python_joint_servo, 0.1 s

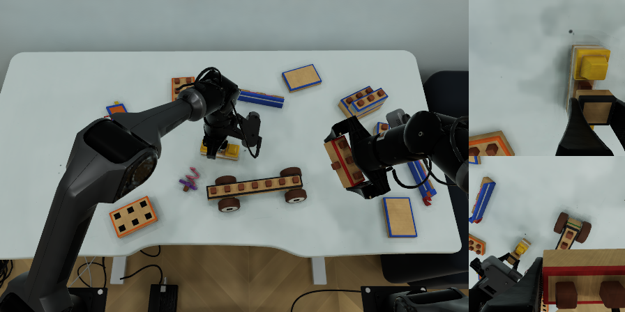R joints 7 82 -44 21 43 56, 269 -210 207, 20 30 -93, -85 -41 -32, 95. L joints -36 142 -106 5 59 60, 383 37 60, 0 1 -100, -98 17 0, 31. Camera -3 6 854, 40 -1 -92, 0 -100 1
right.servo_j([0.125, 1.427, -0.771, 0.362, 0.745, 0.980])
right.gripper.move(0.095)
left.servo_j([-0.625, 2.472, -1.842, 0.083, 1.022, 1.043])
left.gripper.move(0.031)

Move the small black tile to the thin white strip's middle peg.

right.gripper.move(0.054)
left.servo_j([-0.619, 2.478, -1.814, 0.070, 0.980, 1.054])
left.gripper.move(0.000)
